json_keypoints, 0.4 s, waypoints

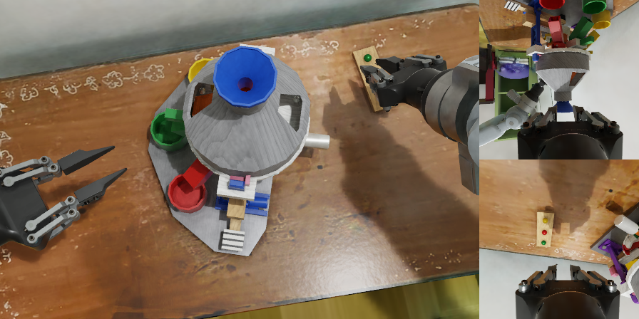R 611 -172 125, 55 28 -79, -40 91 4, 22. L 445 145 265, 50 -85 -14, 86 51 0, 27. Camera 308 -7 864, 23 2 -97, 0 -100 -2
{"right": {"points": [545.6, -205.2, 219.3, 619.8, -191.2, 123.7, 602.9, -152.8, 125.4]}, "left": {"points": [385.0, 246.8, 281.3, 465.8, 156.5, 264.6, 425.2, 132.5, 264.5]}}

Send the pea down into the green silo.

{"right": {"points": [597.8, -225.6, 147.1, 664.6, -216.3, 45.7, 645.8, -178.8, 45.4]}, "left": {"points": [385.0, 246.8, 281.3, 466.2, 156.8, 264.6, 424.8, 132.3, 264.4]}}
